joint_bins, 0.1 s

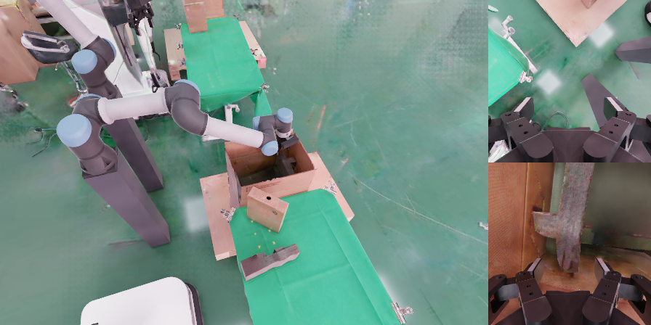R joints -191 -6 33 -122 -89 70, 904 -286 103, 9 1 -100, -98 -15 -9, 63. L joints -205 -118 115 -90 -90 18, 332 241 624, 3 -1 -100, -69 -73 -1, 85. Camera 430 -1066 1187, 18 57 -80, 96 -30 0

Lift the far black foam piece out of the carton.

128 128 127 128 128 128 189 128 128 128 128 128 128 255
